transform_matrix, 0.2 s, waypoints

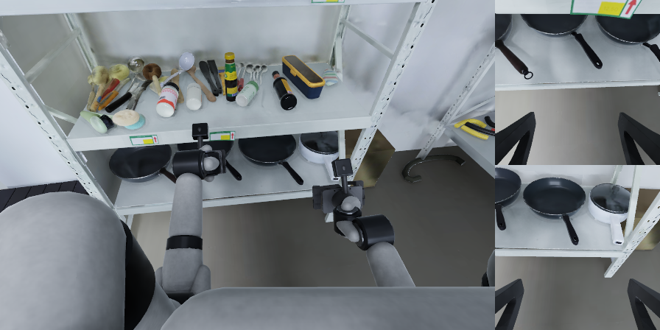R 516 -185 -24, 87 3 -49, 8 -99 9, 89. L 597 180 -3, 72 1 -69, 6 -100 5, 72. Base. Camera 65 59 535, 70 0 -72, 0 -100 0
right matrix: 0.487 0.083 0.870 0.516 0.122 -0.992 0.026 -0.185 0.865 0.094 -0.493 -0.024; gripper: 0.089
left matrix: 0.692 0.056 0.720 0.597 0.076 -0.997 0.005 0.180 0.718 0.051 -0.694 -0.003; gripper: 0.072
base: 0.000 0.000 0.000

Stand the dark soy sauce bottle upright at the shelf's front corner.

right matrix: 0.418 0.128 0.899 0.489 0.105 -0.990 0.092 -0.147 0.902 0.056 -0.427 -0.002
left matrix: 0.696 0.088 0.713 0.599 0.169 -0.985 -0.044 0.143 0.698 0.151 -0.700 0.025; gripper: 0.063
